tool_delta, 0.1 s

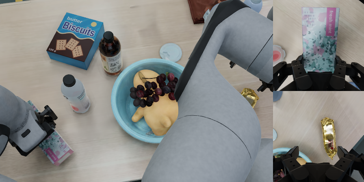R 291 745 340, 0 100 0, 68 0 -73, 85. L -271 878 222, 11 99 4, -73 10 -68, 56. Camera 944, 0 93 37, 100 0 0

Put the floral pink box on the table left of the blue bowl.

R500500500 L499501514501498500461
